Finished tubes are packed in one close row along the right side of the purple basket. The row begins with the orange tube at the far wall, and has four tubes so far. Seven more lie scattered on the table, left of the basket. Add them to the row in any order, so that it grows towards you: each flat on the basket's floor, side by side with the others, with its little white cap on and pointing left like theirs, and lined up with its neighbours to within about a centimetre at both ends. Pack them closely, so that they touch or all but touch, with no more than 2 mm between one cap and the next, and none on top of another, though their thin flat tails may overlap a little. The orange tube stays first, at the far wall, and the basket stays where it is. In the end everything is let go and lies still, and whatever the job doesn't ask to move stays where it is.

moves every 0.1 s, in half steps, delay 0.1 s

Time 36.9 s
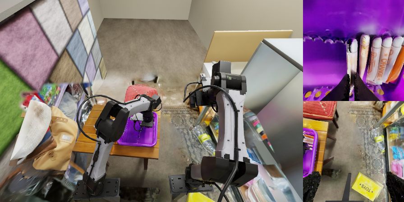C550 R561627354497590544600501504094 L499701364503600499512501599007

L489518503
L490512506
L491506511
L494498515
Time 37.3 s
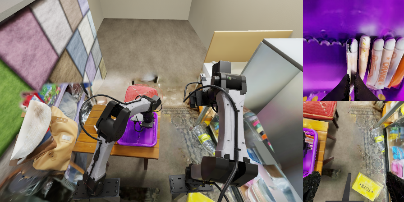C550 R561627354497590544600501504094 L499704364502600498512502599007

L494492515
L491492508
L486498504
L486502501
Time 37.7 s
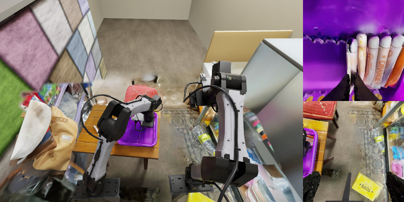C550 R561627354497590544600501504094 L500704365503600499512501599007

L486508501
L486512501
L487516499
L485520498
L483524497
L482524495
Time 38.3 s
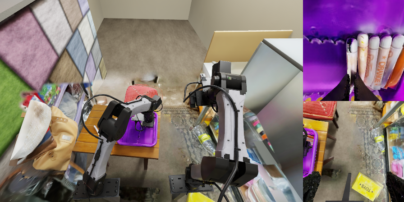C550 R561627354497590544600501504094 L500704366503600499512501599007

L500500500500500500500
hold
L500498500
L498496499
L498494499
L498494499
L498492499
L498492499
L498492499500500500506
L498492499500500500506
L498488499500500500505
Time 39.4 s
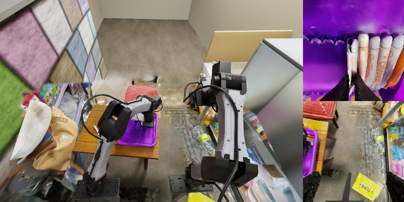C550 R561627354497590544600501504094 L500704366503600499511501599012

L497484498
L497472498
L497460498
L488434498502510505507
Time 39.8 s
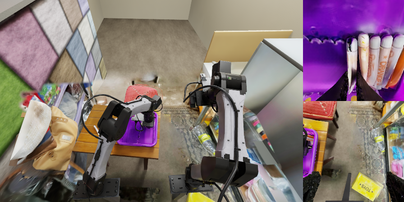C550 R561627354497590544600501504094 L500704366503600499511501599013

L476414498506518510507
L442398493508526514510
L409386490512532516507
L390396491512532516509
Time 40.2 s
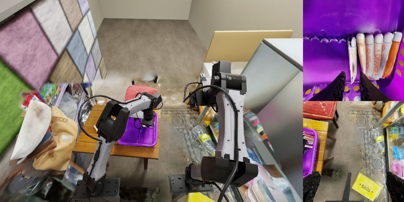C550 R561627354497590544600501504094 L498694365500600501520499598026

L376422488508528518506
L372450487504526521500
L402472486501522519500
L408472485502522517507
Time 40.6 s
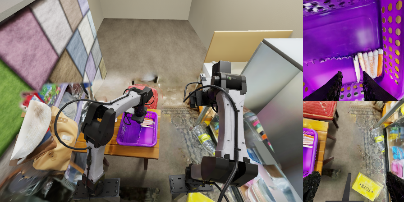C550 R561627354497590544600501504094 L482686365495600505531497595032

L404470487505524516507
L389466486507524516500
L409466495508520514500
L410470500511522513500
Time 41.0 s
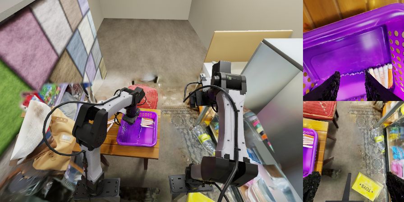C550 R561627354497590544600501504094 L469683363491599505539499592037

L410476500511524513500
L395480496511524513500
L413476504514520512500
L417478508516522512500
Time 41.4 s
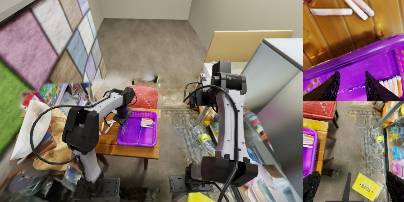C550 R561627354497590544600501504094 L457683361488599506544500590037

L415484507515524513500
L401488504514526515500
L415486507514520512500
L417486508515522513500
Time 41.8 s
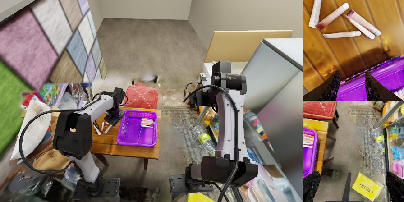C550 R561627354497590544600501504094 L446683360485599509552500586037

L415492507515526513500
L400496503514526515500
L415490507514520515500
L421496510516522516500
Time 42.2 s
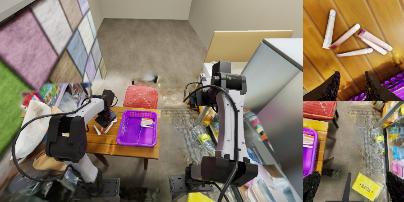C550 R561627354497590544600501504094 L434685358484598511558501581037

L421502513516524516500
L415508507516524516500
L421502510517520514500
L441504515517522514500
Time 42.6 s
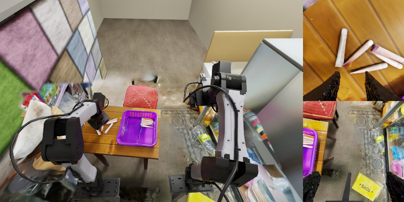C550 R561627354497590544600501504094 L423690357481597514565502576037

L455504518518520513500
L463506516516518512500
L466504515516514512500
L470500517515512511500
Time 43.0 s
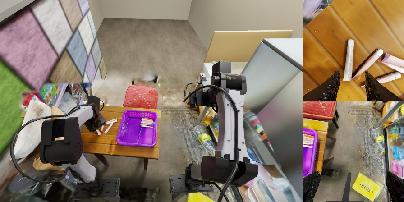C550 R561627354497590544600501504094 L419693357480596518570502571037

L472500517515510511500
L472500514513508510500
L473504508511508509500
L473504508511506509500
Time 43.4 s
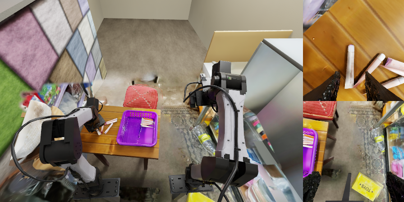C550 R561627354497590544600501504094 L417695358479596521573501568037

L477502508509506508500
L481498510510504506500
L482494508509504505500
L484496505509502505500
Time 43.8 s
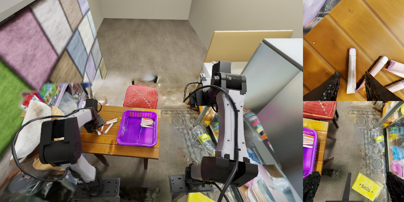C550 R561627354497590544600501504094 L416696359478595523574501567037

L486496504507502504500
L486496504507502504500
L485494506507502504500
L487494507507500504500
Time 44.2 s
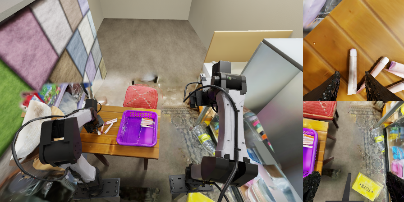C550 R561627354497590544600501504094 L416696358478595523575501567037

L488494505507500504500
L488494505507500504500
L486494504507500504500
L485494506507500504500
L487494507507500504500
L487494507507500504500
L488494505507500504500
L486494504507500504500
L487494507507500504500
L485494506507500504500
L487494507507500504500
L487494507507500504500
L486494504507500504500
L487494507507500504500
L485494506507500504500
L485494506507500504500
L485494506507500504500
L488494505507500504500
L483498509509500505492
L482502511510502506492
L480504514510502506500
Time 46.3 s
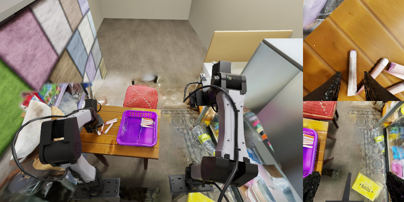C550 R561627354497590544600501504094 L415696359478594524575500567030

L481504513508502507500
L484508512506502506500
L487516507504502505500
L490520501
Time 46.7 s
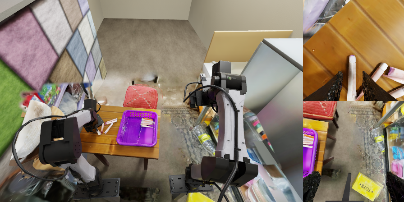C550 R561627354497590544600501504094 L414697361477593527575499566030

L489522499
L490520501
L490520501
L490520501
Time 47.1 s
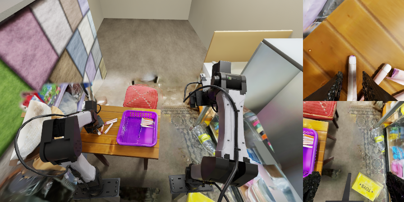C550 R561627354497590544600501504094 L415699360477594527575500566030

L490522501
L489520503
L490520501
L490520501
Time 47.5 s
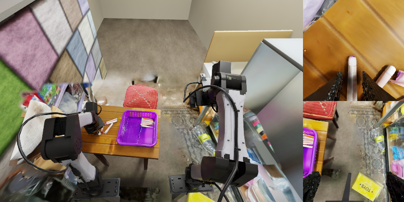C550 R561627354497590544600501504094 L415702360477594527575500566030

L490520501
L500500500500500500500
L500500500500500500500
hold
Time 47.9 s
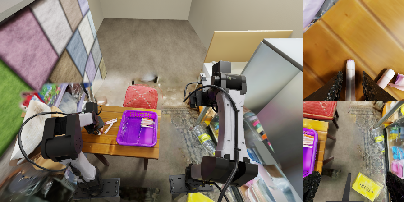C550 R561627354497590544600501504094 L414702362477593529575499566030

hold
L499504497500500500476
L499506497500500500476
L499506497500500500489
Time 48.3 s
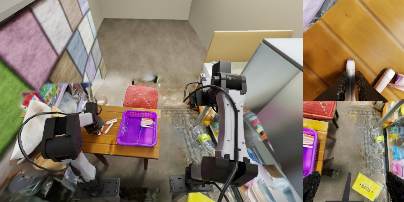C550 R561627354497590544600501504094 L414702362477593529575499566009

L501506498
L504478497
L505452498
L522416498500492500500
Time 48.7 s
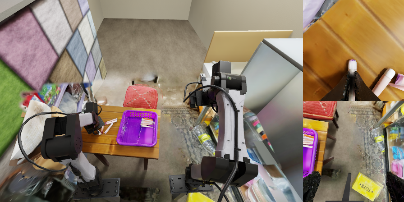C550 R561627354497590544600501504094 L414702361477593527575499566009

L536382504502484501500
L564368509505478503500
L578374496503472504500
L578408480496468503500
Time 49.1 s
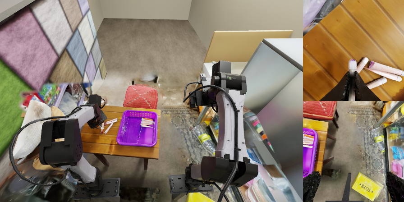C550 R561627354497590544600501504094 L425685365477593529572496569009

L571430471494468503500
L562442471495468504500
L562454475497468505500
L564464481498468508500
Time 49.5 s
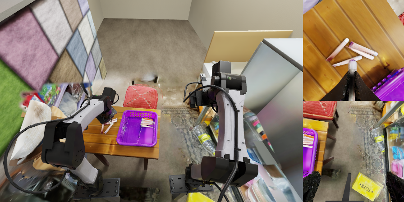C550 R561627354497590544600501504094 L440676364476594526565496576009

L566474484496470507500
L568484485495470509500
L565488486498470508500
L565490486498470508500
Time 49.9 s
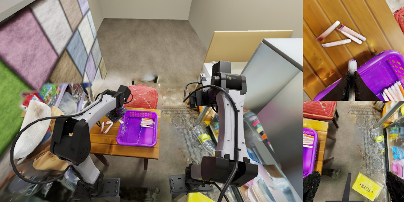C550 R561627354497590544600501504094 L455674363474594522558497582009

L565496486498472508500
L566502489500472509500
L567506487499472511500
L564516488499472511500
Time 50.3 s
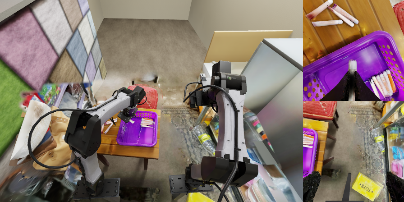C550 R561627354497590544600501504094 L469676363473595518549498587009

L561522489499474511500
L555526488499474511500
L550538489497474510500
L543544490498476508500
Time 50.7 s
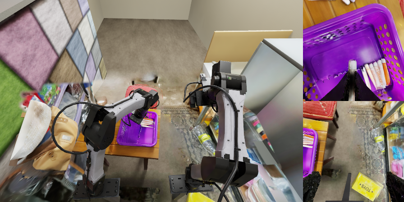C550 R561627354497590544600501504094 L484683363470594514539498592009

L535546487498478508500
L526536487498482508500
L519532490499484506500
L509528492498486503500
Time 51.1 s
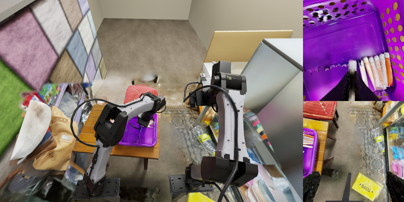C550 R561627354497590544600501504094 L488689362468594512532500595009

L504528493498488503500
L504526493498490503500
L505526496499492502500
L507526495499494502500
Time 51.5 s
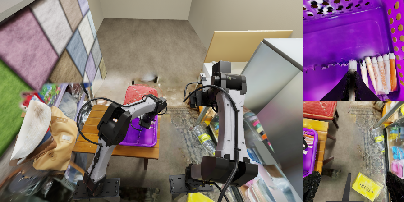C550 R561627354497590544600501504094 L489693362466594509527500596009

L507524495
L507526492498496503500
L505526491496494503500
L503522490496496503500
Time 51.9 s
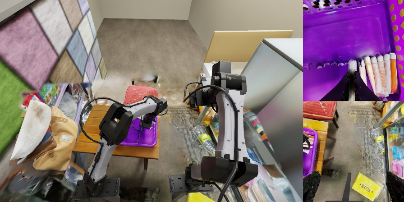C550 R561627354497590544600501504094 L490696362466594509525500597009

L502516492
L499510493
L499508490
L499508490
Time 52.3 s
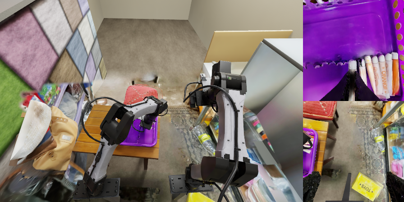C550 R561627354497590544600501504094 L490697362467594509524499597009

L499508490
L497508489
L499508490
L497508489
L497508489
L497508489
L497508489495500504500
L497508489495500504500
L497508489
L497508489
L497506489
L498506492
L497502494
L494500494
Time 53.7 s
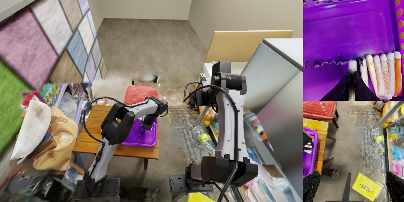C550 R561627354497590544600501504094 L490698362466594509524500597009

L496498495
L496498495
L496498495
L496498495
L496498495
L496498495
L496498495
L496498495
L497498496
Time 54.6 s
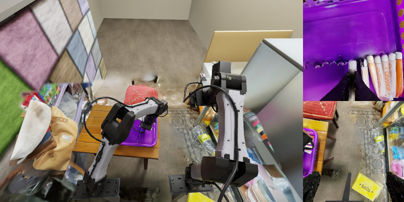C550 R561627354497590544600501504094 L490698361466594508524501597009

hold
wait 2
L502502501
L503508502
L507514504502498501500
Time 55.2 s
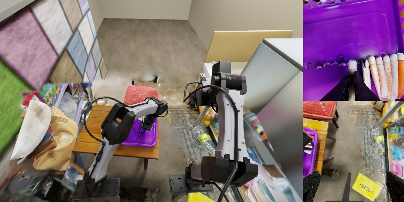C550 R561627354497590544600501504094 L490699361465593507524502597009

L509516505
L509510508
L508508509
L507508513506500497500
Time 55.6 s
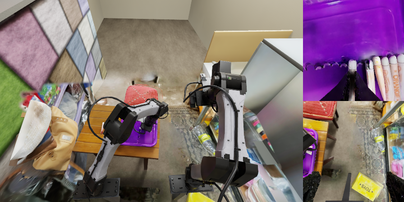C550 R561627354497590544600501504094 L490701360463593505524504597009

L507512513506500497500
L507516513506500497500
L507512516506500497500
L508506518506500497500
L508502518506500497500
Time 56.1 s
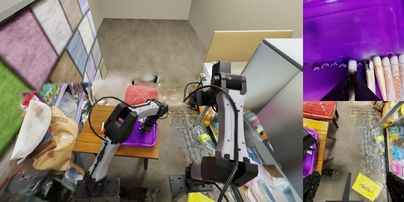C550 R561627354497590544600501504094 L490702360463593505523504597009

L508500518506500497500
L509502517506500497500
L507506516506500497500
L506512515506500497500
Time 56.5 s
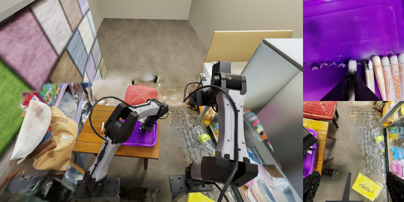C550 R561627354497590544600501504094 L490703361463593505523504597009

L506516515506500497500
L506516515506500497500
L505520512506500497500
L505524512506500497500
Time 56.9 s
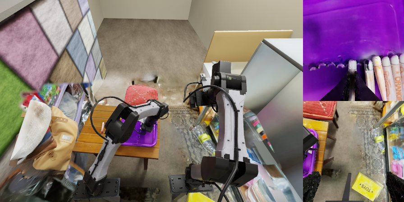C550 R561627354497590544600501504094 L490703361463593505523504597009

L505526512506500497500
L505526512506500497500
L505526512506500497500
L505524512506500497500
L505524512506500497500
L500500500500500500500
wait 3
L500500500500500500504
hold
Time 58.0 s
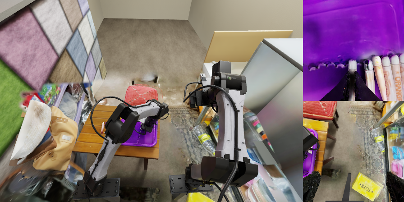C550 R561627354497590544600501504094 L490703361463593506524503597009

L500498500
L500492500
L500480500
L502468501
L493446501496516495507
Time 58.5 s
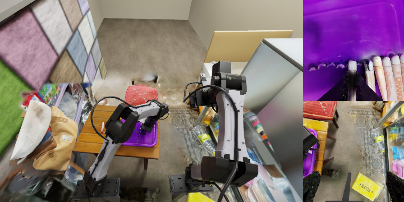C550 R561627354497590544600501504094 L490704361463593505524504597011

L485424503493532492507
L457408503491544488508
L431390505490552485505
L410400509491550483506
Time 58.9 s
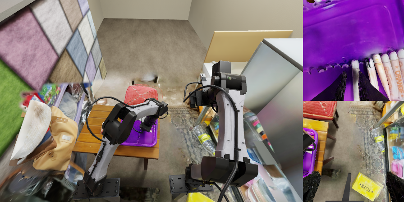C550 R561627354497590544600501504094 L486696359466594505539509592022

L409420515494548483500
L424442512494546485500
L432454515495548484505
L431456516498548483505
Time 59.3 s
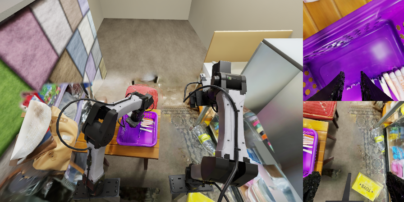C550 R561627354497590544600501504094 L470688359472596502557515581028

L430456518501546482500
L426456521504546481500
L428460522504548481500
L432464519505546482500
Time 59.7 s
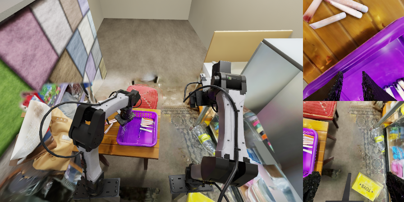C550 R561627354497590544600501504094 L458686359478598501570515570029

L429468520505546482500
L426468521505548482500
L430470522507546483500
L426474521506548485500
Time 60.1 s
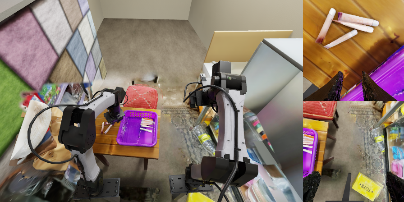C550 R561627354497590544600501504094 L444685360485599498581514557029

L426480518506550485500
L430482518509548484500
L434500520509548484500
L445514520508548486500
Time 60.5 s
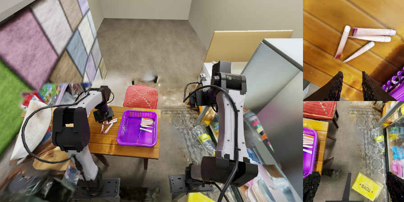C550 R561627354497590544600501504094 L430685360491600497592509539029

L454526520507546488500
L469526519508536491500
L483530518508532491500
L492528518509528492500
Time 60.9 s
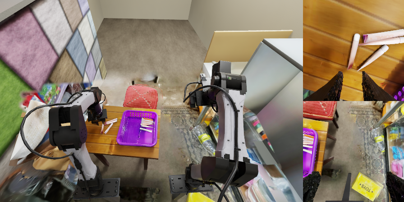C550 R561627354497590544600501504094 L425689360494600495597507525029

L495528520509524492500
L494526519508520493500
L494520519508516493500
L495518518510514494500
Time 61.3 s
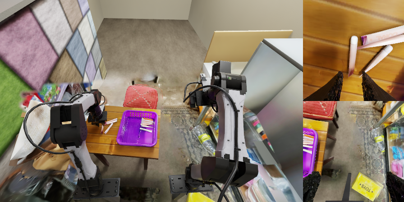C550 R561627354497590544600501504094 L425694360496600494599504516029

L495516518510512494500
L494516515508512493500
L493516517508512493500
L494510515510508494500
